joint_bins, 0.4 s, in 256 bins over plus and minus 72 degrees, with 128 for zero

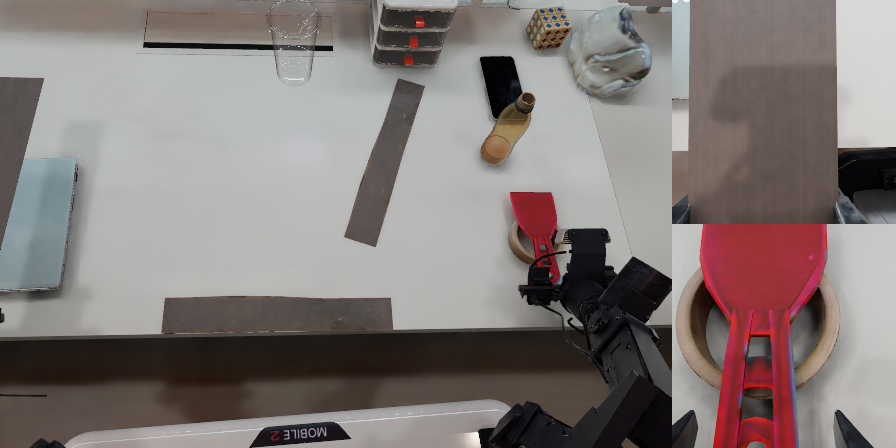R joints -42 72 24 -3 -27 -29, 267 -430 36, 70 -3 -72, -4 -100 -1, 63. L joints 41 61 58 -65 19 40, 212 408 174, 44 0 -90, -4 -100 -2, 64. Camera -3 10 859, 41 -10 -91, -8 -99 7

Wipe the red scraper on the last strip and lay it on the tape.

129 128 128 127 129 128 67 128 128 128 128 128 128 147
